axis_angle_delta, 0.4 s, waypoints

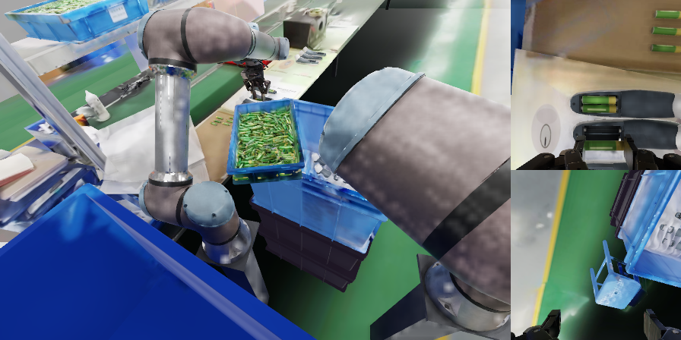R 373 -361 405, 45 2 -89, -1 100 2, 87. L 719 400 65, 0 0 -100, 23 97 0, 44. Camera -269 31 670, 62 30 -73, 29 -95 -14

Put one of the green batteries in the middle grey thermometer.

right gripper: 8.8
left position: -0.8 0.2 -2.0; rotation: 0.00 0.00 -1.00 1.0; gripper: 0.4
